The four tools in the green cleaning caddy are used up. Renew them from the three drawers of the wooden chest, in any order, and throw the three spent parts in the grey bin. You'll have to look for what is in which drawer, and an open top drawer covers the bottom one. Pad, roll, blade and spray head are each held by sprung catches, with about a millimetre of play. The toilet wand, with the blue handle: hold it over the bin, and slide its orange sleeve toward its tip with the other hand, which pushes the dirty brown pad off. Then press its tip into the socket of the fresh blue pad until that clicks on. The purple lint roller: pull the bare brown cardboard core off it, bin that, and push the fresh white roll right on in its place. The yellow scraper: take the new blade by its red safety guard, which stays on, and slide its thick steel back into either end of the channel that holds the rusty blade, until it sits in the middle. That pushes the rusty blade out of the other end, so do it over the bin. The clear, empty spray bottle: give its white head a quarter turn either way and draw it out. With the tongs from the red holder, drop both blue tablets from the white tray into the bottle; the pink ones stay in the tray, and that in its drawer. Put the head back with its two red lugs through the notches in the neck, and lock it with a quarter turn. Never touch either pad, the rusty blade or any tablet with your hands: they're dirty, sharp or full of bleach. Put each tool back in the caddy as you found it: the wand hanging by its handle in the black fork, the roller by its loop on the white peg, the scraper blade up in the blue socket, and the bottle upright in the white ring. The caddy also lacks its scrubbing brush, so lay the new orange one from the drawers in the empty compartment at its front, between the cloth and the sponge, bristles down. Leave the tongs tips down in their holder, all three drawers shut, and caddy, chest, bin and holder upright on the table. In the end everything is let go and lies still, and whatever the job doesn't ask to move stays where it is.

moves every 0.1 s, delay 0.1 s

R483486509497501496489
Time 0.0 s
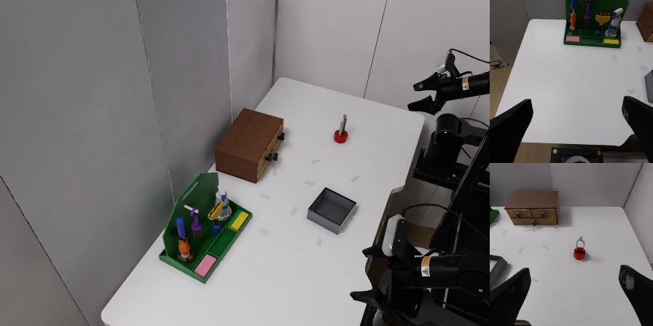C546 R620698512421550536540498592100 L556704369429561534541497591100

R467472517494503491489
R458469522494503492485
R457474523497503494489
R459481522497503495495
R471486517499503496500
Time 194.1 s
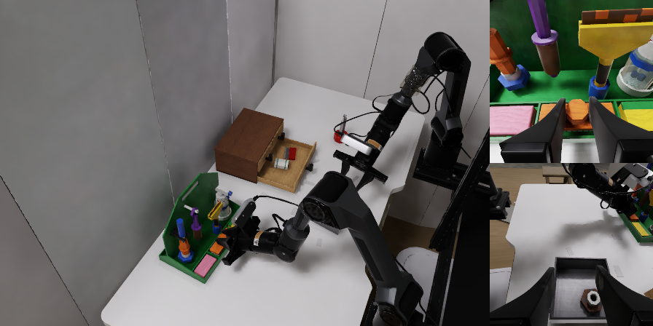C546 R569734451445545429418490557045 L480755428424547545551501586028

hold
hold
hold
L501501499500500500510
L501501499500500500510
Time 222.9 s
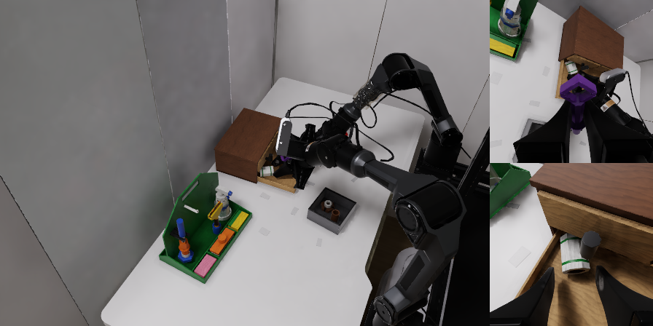C546 R520757492426567496494500600046 L529706455469573561521442579013

R488501500
R489501500
R490501500
R492499500
R494497500
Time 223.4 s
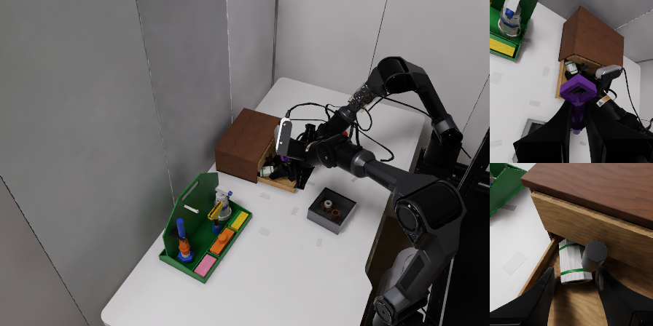C546 R517759492426567496494500600046 L529706455469573561521442579013

R495496500
R496496500
R496496500
R496496500
R497497500
hold
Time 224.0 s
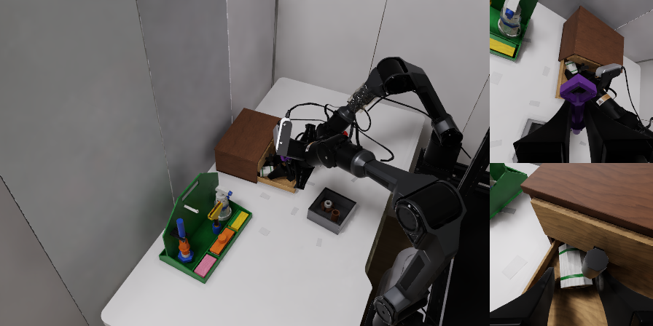C546 R516758492425566496494500600046 L529706455469573561521442579013

hold
hold
hold
R501501500501500500480 L497506496499499493490
R501501500501500500480 L493511493498498487490
R501500500500500500487 L493511493500499483490
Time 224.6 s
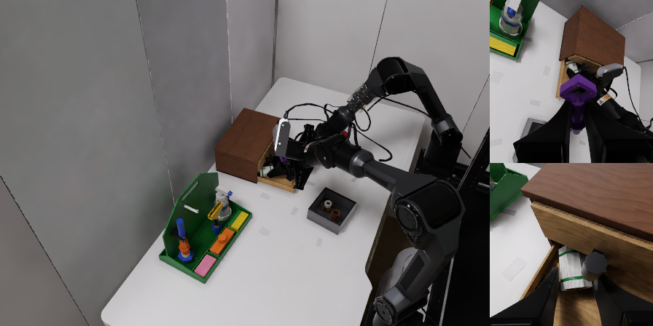C546 R515758492425566496494500600033 L528707454471574561518442579012

R501500500500500500492 L495509496502501481490
R501500500500500500493 L496502501507503482490
R501500500500500500493 L496496505510504483490
L499495505508503489490
L502496503504502495490
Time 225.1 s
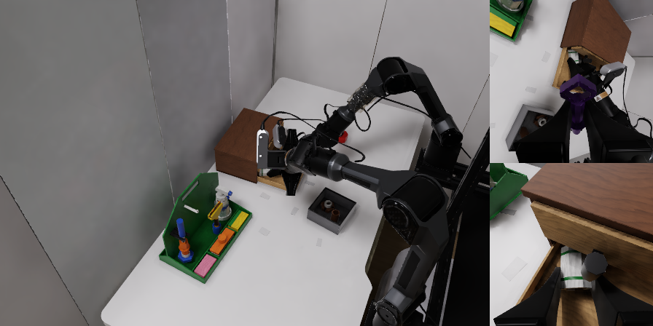C546 R515758492425566496494500600031 L524709453490575565503435576012

L503498501
L502500501
R507498499 L502500501
R513496498 L502499501
R520495496 L502500500
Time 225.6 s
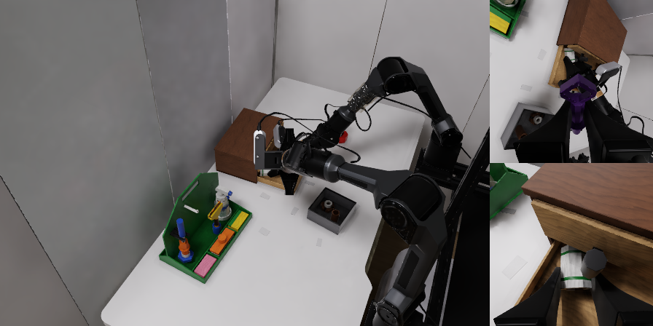C546 R516758492425566496494500600031 L524708454492574567502433574012

R523493495
R524486493
R523480490
R518468489501499503490
R513459489501498504490
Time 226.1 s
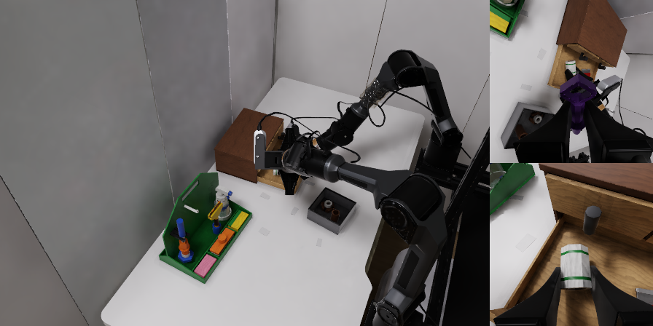C546 R527755491426568496495500600031 L524708454493574567502433574013

R507466492501498503490
R512471486501495506490
R517473479502492509490
R518474477502491511490
R517471473501490514490
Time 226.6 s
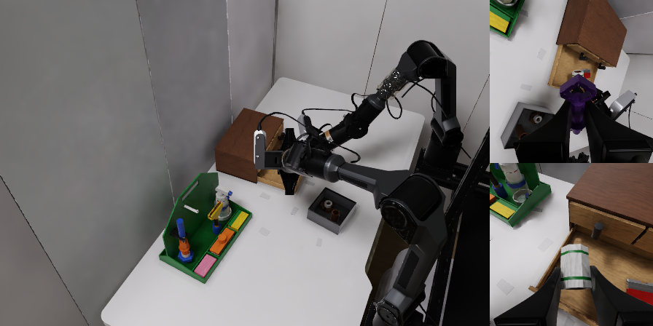C546 R533743486422562494491499600031 L524708454493574567502433574013

R518470471499489515490
R518472471499489515490
R520472471497489514490
R523471470497488514490
R524472470496488514490
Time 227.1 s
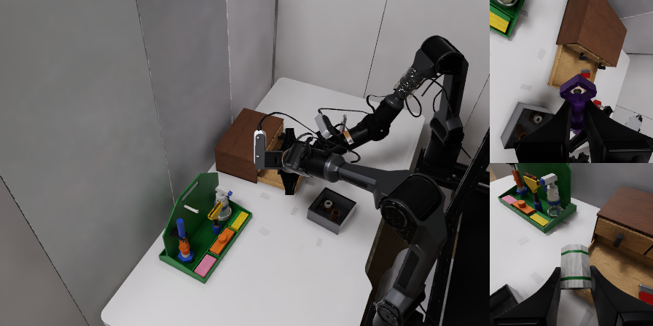C546 R542733476414549482478497598031 L524708454493574567502433574013

R523473471495488513490
R520475474495489511490
R517477476495490509490
R514480479496492508490
R511484484497494507490
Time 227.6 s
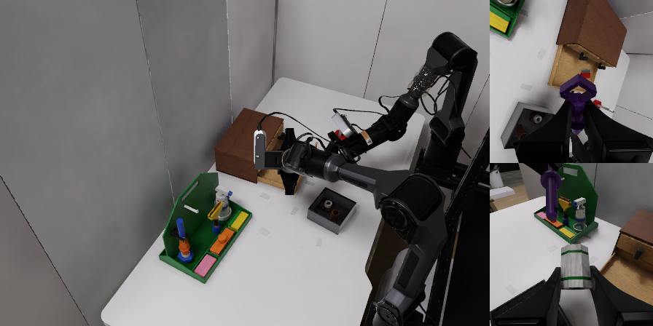C546 R550725467412536468465499594031 L524708454493574567502433574013

R503486487498495505490
R497487490499497504490
R494488490499497503490
R492488490499498503490
R491488491
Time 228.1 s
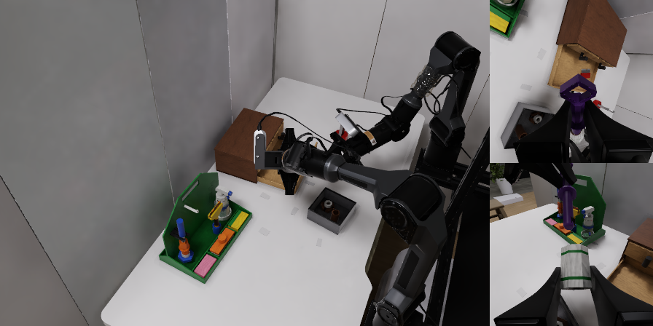C546 R551722463412531464462499592031 L524708454493574567502433574013

R492490491
R492491493
R494493495
R496494496
R497495496
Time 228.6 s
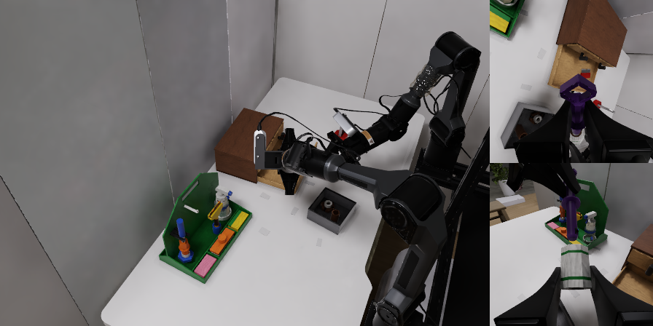C546 R549720462412531463461498592031 L524708454493574567502433574013

R498495496
R498495496
R497495497
R498496498
R499497499
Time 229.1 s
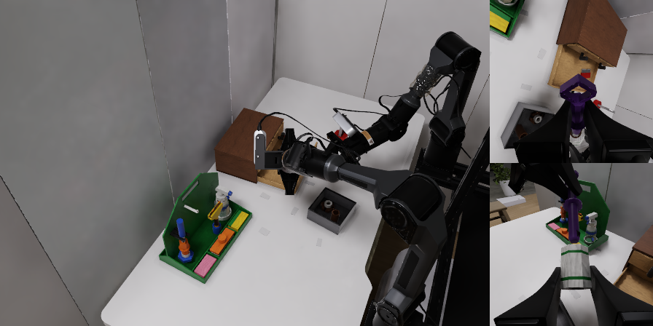C546 R549719461412530463460498592031 L525708454493574567502433574013

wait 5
R498499500
R496498499
R494497498
R492497498
R490497496
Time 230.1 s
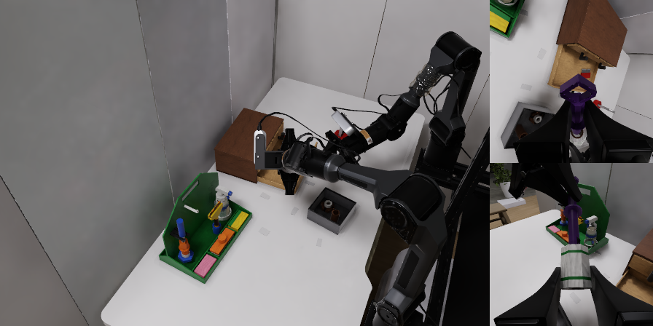C546 R547718460412529463461498592031 L525708454493574567502433574013

R487496495
R485494493
R483492493
R482490492 L502500501
R482489491 L504500502
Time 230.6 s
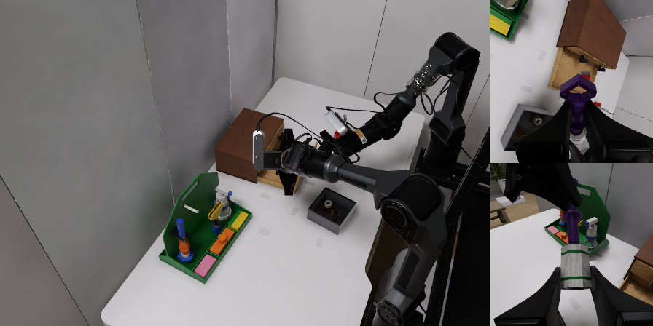C546 R542716459412531463461498592031 L524708453491574567502433574013

R488493494 L502500501
R490495494
R490495494
R489495494
R492496496
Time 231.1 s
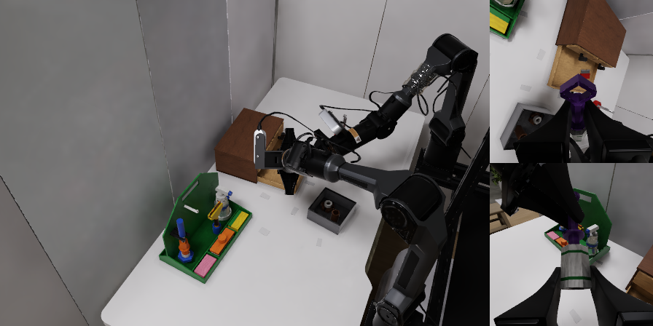C546 R538714457412531463461498592031 L524708454492574567502433574013

R493496496
R492496495
R491495495
R490495495
R493497496
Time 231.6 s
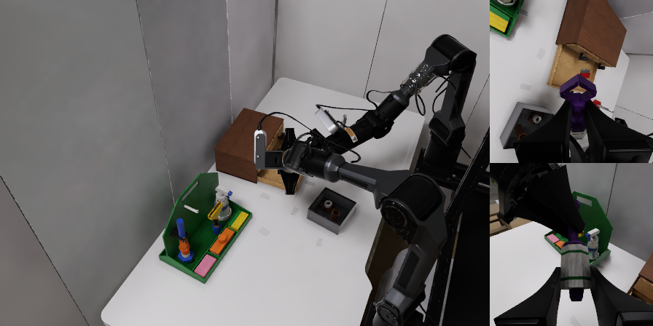C546 R535712455412531463461498592031 L525708454493574567502433574013

R495499497
R496498498
R496498498
R496498498
R496498498
R497498499
R498498499
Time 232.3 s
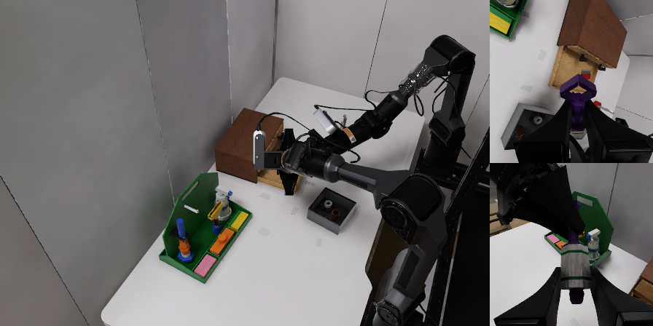C546 R534712455413531463461498592031 L524708453492574567501433574013

R499498499 L502500501
R499498499 L502499501
R501499500500499501507 L502500501
R503500501 L502500501
R502500501499500501514 L502499502
R502500501499500501510 L502500501
R502501501
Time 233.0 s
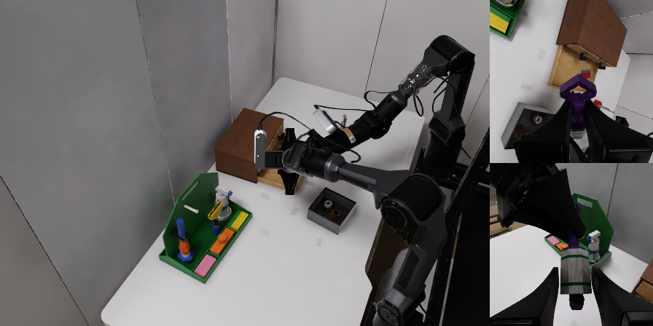C546 R534711455412529463461499592039 L525708454493574567503433574013

R503505502 L493499498
R503506502 L493500497
R504506502 L494499498
R503506502502500498509 L495499498
R503506502502500498509 L496500499
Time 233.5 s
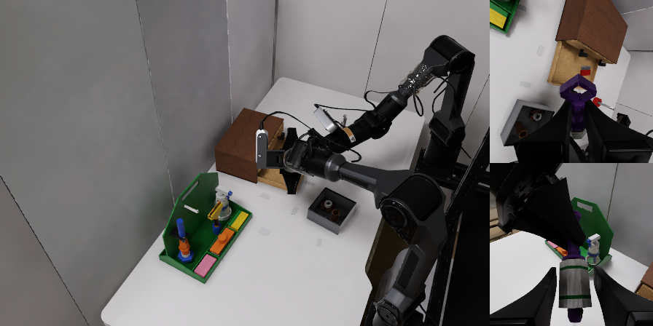C546 R533710455412528463461499592043 L526708454494574567502433574013

R503506502 L497500500
R503505502 L498500500
R502503501
hold
hold
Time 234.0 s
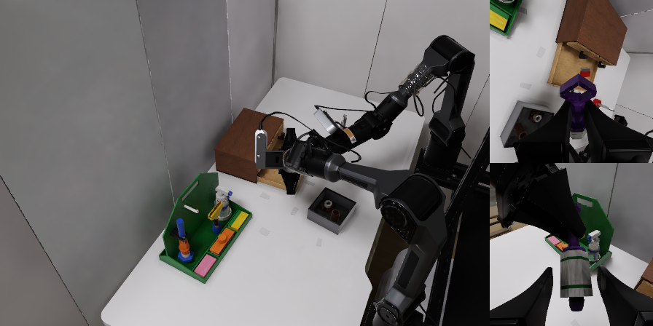C546 R534712455412530463461499592049 L525708454493574567502433574013

hold
R510495505
R521492509
R524495517501501498500 L489508493497498504490
R521499522501503496500 L478516485494496508490
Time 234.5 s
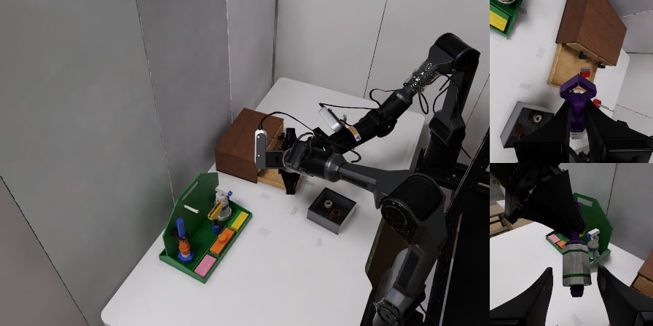C546 R539711456412530463461499592049 L525708454493574567502433574013

R514502519501503495500 L477517485494496508490
R502508518501504493500 L475519482493495510490
R493513519502505492500 L472520480492495512490
R489514519502506492500 L471520479492496512490
R487516520503507491500 L469520477492496514490
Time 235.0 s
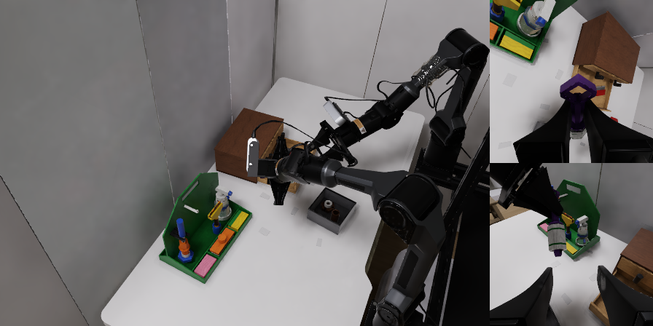C546 R542713465413539469465498594049 L514715447478577560507440580013

R486520522503507490500 L468519476492497516490
R487518520502507491500 L473515479493498514490
R487520523502507489500 L471514478493500516490
R487521526502508488500 L470515477492501518490
R490517521501507491500 L477512482493502515490
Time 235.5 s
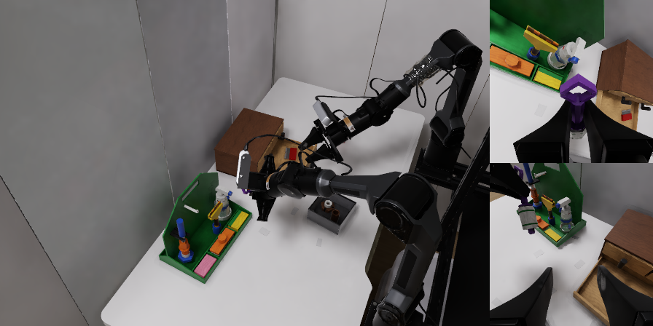C546 R538721474417552478474498596049 L502721438460576552515450585013

R492519521501507490505 L478510482493503516490
R491521525501508488505 L476510479492504518490
R491524531502509486500 L474510475490505521490
R493525533502509485500 L473510473489505522490
R495525533501510485500 L476508474488505522490
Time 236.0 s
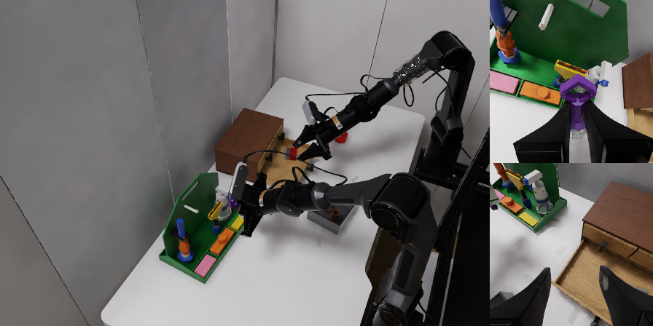C546 R535729484425565488484499599054 L491726429444569546529464589013

R497525533501510485500 L479506475488506522490
R500524534500510485500 L483504477488507522490
R501523534500510485500 L486502479490507521490
R503523533500509485500 L486504490492511520490
R505522532499510485500 L486506499493513519490
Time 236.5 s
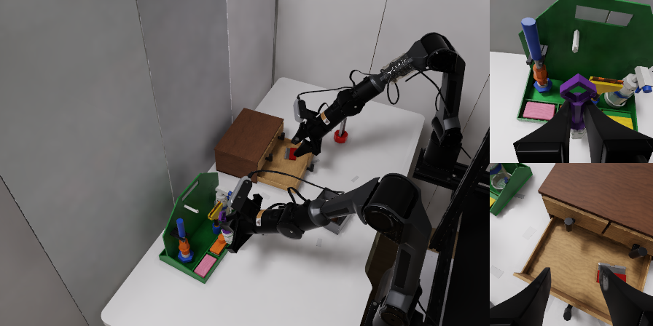C546 R536739498440580499497499600054 L483728419429557541543489590013

R506520528499509486505 L482509510496510512490
R505516522499507489505 L480510514499506506490
R504513517498506491500 L479508514500502503490
R503510514498505493500 L480503514
R501507509499504495500 L487500510
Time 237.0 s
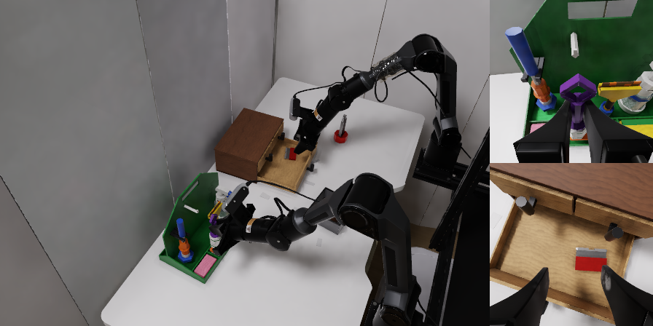C546 R539745508454589503506500600058 L476734421427550545553500585013

R502506509499503495500 L489498508
R502507509499504495500 L489497507
R502507510499504495500 L489496507
R502507509499504496500 L490497506
R502507509499504496500 L491499506
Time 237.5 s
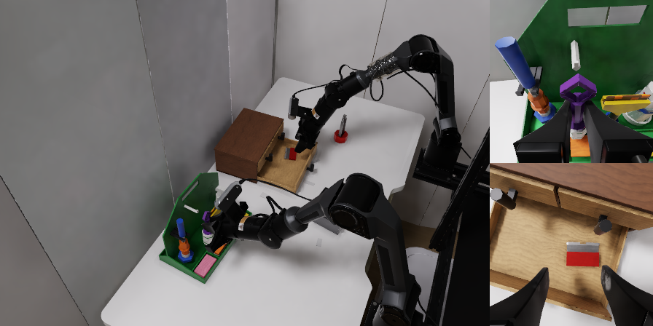C546 R540747511460591504510500600058 L471734424426549546553501585013

R502506509499504496500 L492500506
R502506509498504496500 L493501505
R501505506499503497500 L495500504
R500504504499502498500 L497500502
R499503502 L498500502
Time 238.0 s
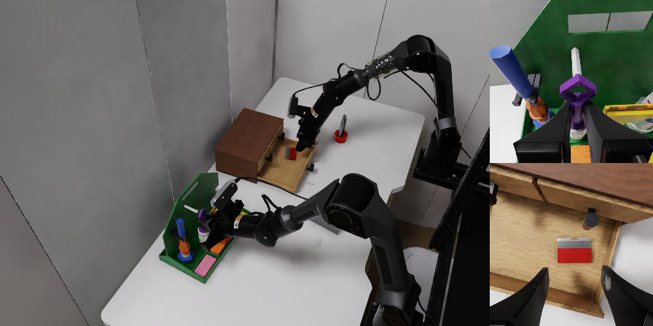C546 R542749514464593505513500599058 L469734425425548546553501585013

R498502501 L499499502
R498502501 L499499502
R498502501
R499502501
hold
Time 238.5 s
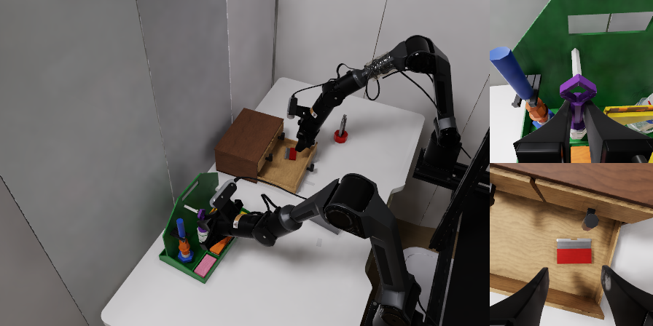C546 R541749514465593504513500599058 L468734426426549546553501585013

hold
hold
hold
R497510500 L498500502
R494518501 L496500504
R493519501 L495501504
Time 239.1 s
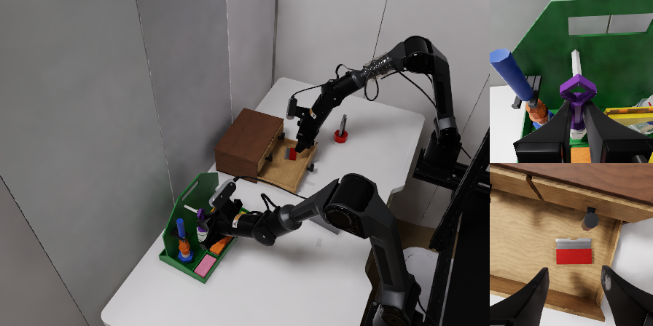C546 R541751514466594504514501599058 L468734426426549546553501585013

R491516502 L494501505
R490512502 L494501505
R490510502 L494501504
R491508501 L496501504
R493506501 L497501503
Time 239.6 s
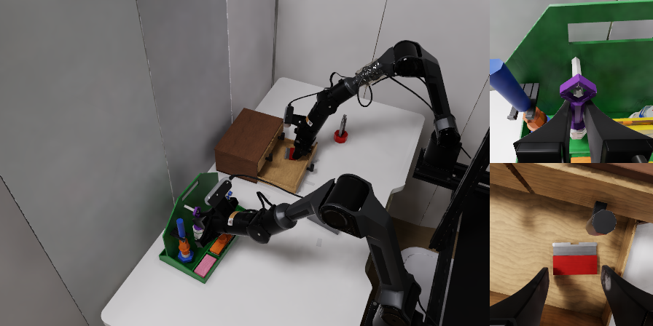C546 R540758515467594504514501599058 L465734428426548546553501585013

R494502501 L497503503
R495500501 L497505503
R495498501 L497507503
R496498501 L497506502
R496498501 L498502502
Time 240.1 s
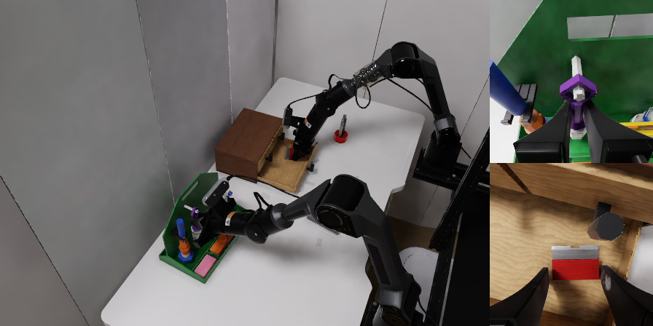C546 R539760515467594504514501599058 L464736428426549546553501585013

R496498501
R497499501
R498499501
hold
hold
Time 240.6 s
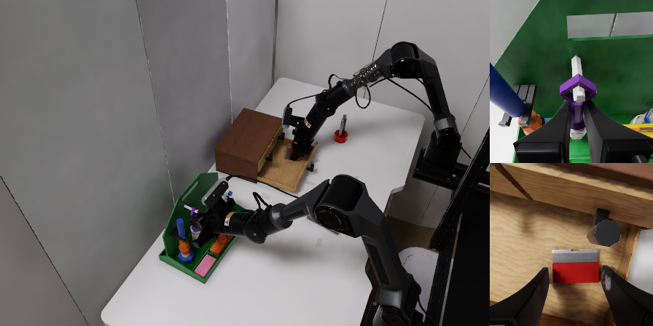C546 R538760515465594504514501599058 L463736429426549546553501585013

hold
R500500500500500500485 L500500501501500500514
R500500500500500500485 L500500501501500500507
R500500500500500500492 L501500500
R500500500500500500493
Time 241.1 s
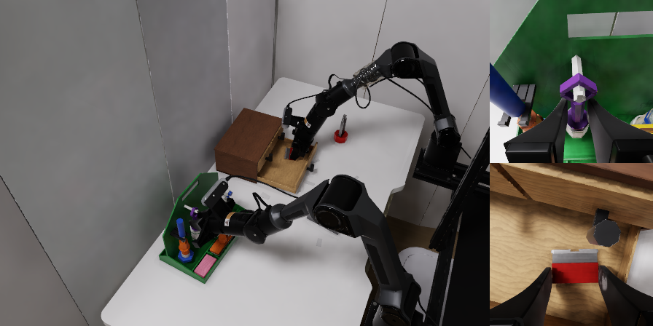C546 R538760515465594504514501599052 L463737429426549546553500585020

R500500500500500500493
hold
hold
L501501500499501500508
L501500500499501500508
hold
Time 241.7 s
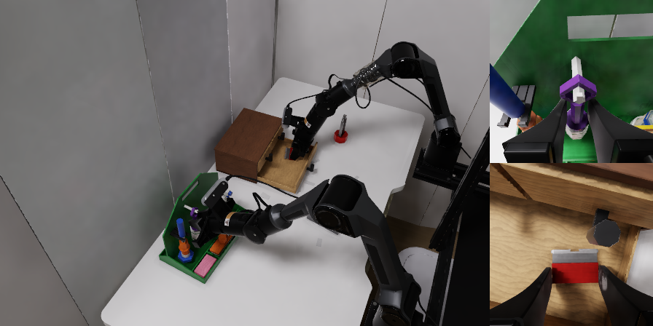C546 R538760515465594504514501599052 L463736429426548546553500585025

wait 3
R501485499
R503470499
R504461493495504498490 L505498496
R503457487490507496490 L510495493
R502468483486509494490 L519488487
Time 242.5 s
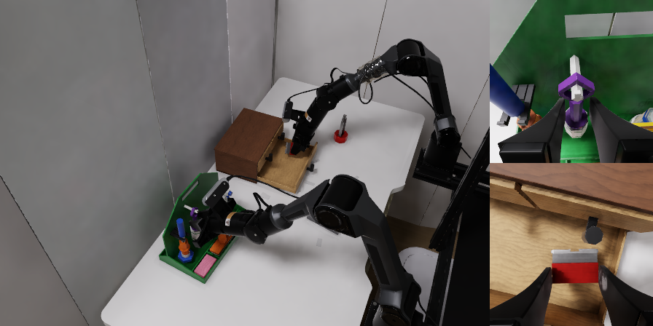C546 R538752515466594503516502599052 L464736428426549546553500585026

R503478481484510493490 L526482483
R503487482486509494490 L525481483
R503488481484511493490 L515486489
R502488479482512492490 L505492495
R502488477480513491490 L500496499
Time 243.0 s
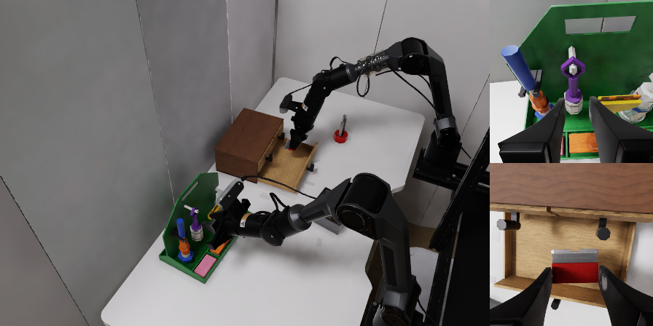C546 R537743509472595490530518594052 L473731424427550546554500584026

R502489475480513491490 L499497499
R502489475479513490490 L499498499
R502488474479513490490 L499498499
R502487474479513490490 L499498499
R502487474479513491490
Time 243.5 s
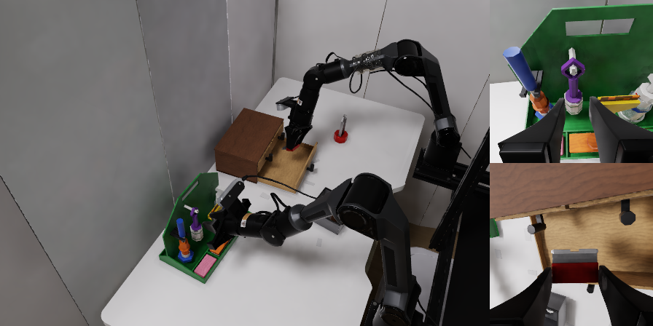C546 R535739501477593471550536579052 L473730423426549547554500584026

R502486474479513491490
R502486474478513491490
R501485474478513491490
R501485474478513491490
R501484474478512491490
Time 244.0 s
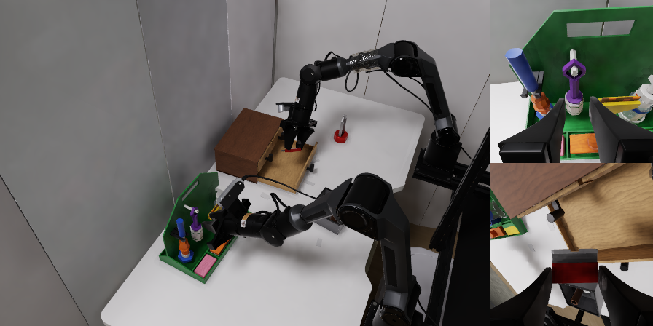C546 R534734492479585452568548555052 L473730423426549547554500584026

R501484474478512491490
R501483474478512491490
R500483474478512491490
R501484473478512491490
R503485473478512490490
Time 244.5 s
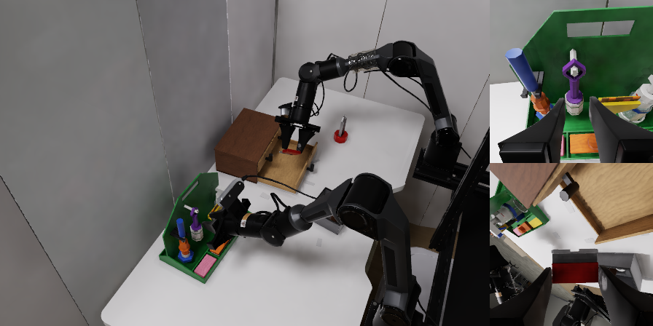C546 R532728484475573436581552527052 L473730423426549547554500584026

R503485473478512490490
R503484473477512491490
R502482474477512492490
R500480475478513493490
R499479477480512494490
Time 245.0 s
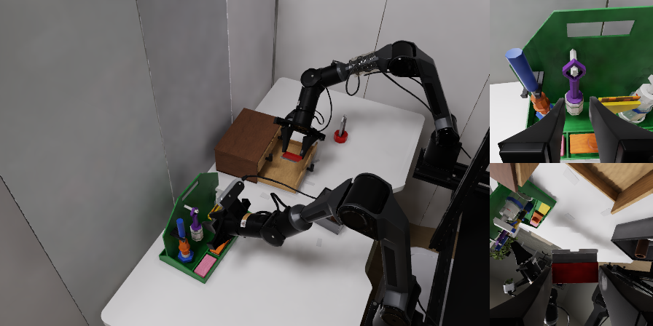C546 R532725476469557424590544497052 L473730423426549547554500584026

R498480478482511495490
R499482480485508496490
R501485485489505497490
R502486487491504498490
R502487487491504498490
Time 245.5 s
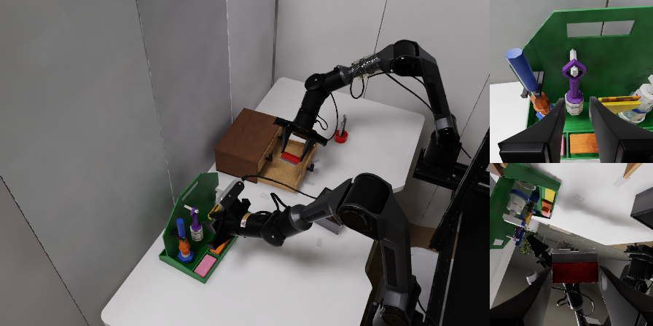C546 R530721471462546420591535476052 L473730423426549547554500584026

R502486485490504498490
R501486485490504498490
R501486485490504498490
R502487488492503499490
R503489491494501499490
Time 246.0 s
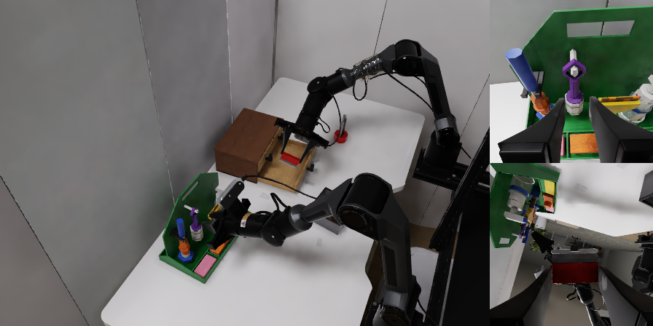C546 R530719468457540419590529467052 L473730423426549547554500584026

R503490493496500500490
R503491493497499500490
R504491493497499501490
R503491493497499501490
R503493494497499501490
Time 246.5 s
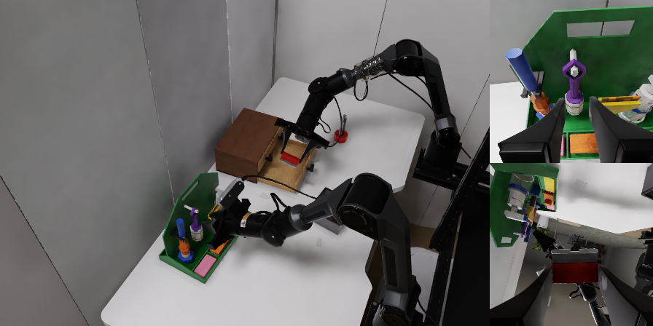C546 R530718467456538419589528465052 L473730423426549547554500584026

R503495496
R503497497
R502498498
R501499498
hold
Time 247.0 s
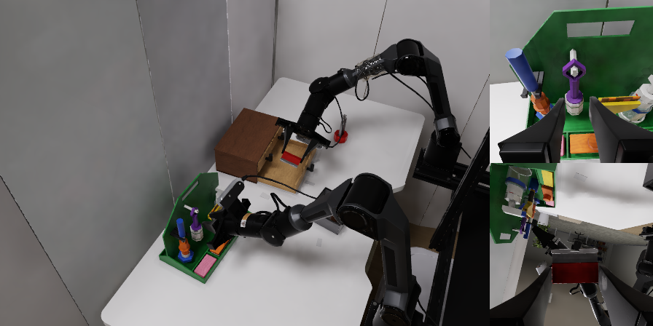C546 R530716466456536418590527465052 L473730423426549547554500584026

hold
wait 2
L507510509502500500500
L514519518504500501500
L518526524504500501500
L516524520
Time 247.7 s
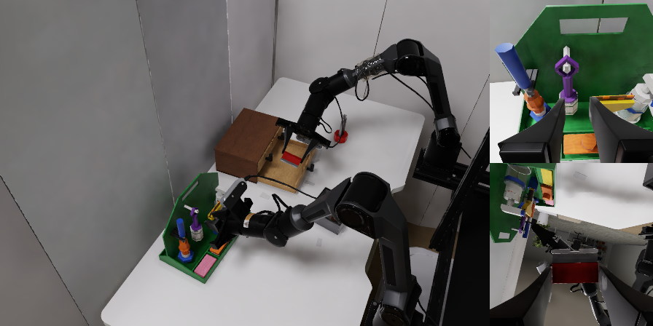C546 R530716466457536417590527465052 L475732426426546548553498585026

L514522514501499501500
L513520509500498502500
L513519507500498502500
L512517506499499502500
L510515505
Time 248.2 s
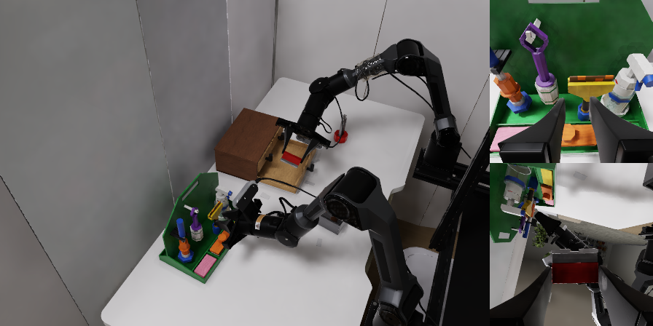C546 R530716466457536417590527465052 L481740431424544548553498585026

L509513504499499501500
L508513504
L507512503499499501500
L507512503
L507512503
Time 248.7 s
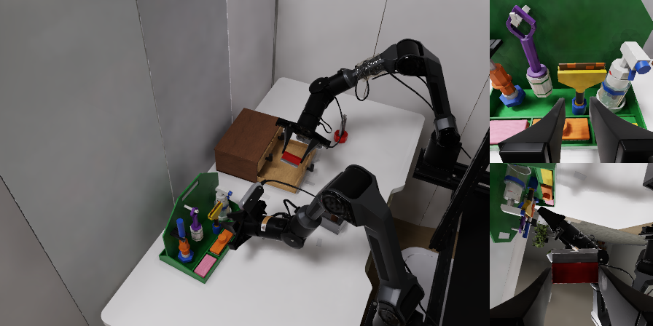C546 R530716465457536417590527465052 L484743433422542547552499586026

L506510502
L504508501
L503507501
L503507501
L503507501
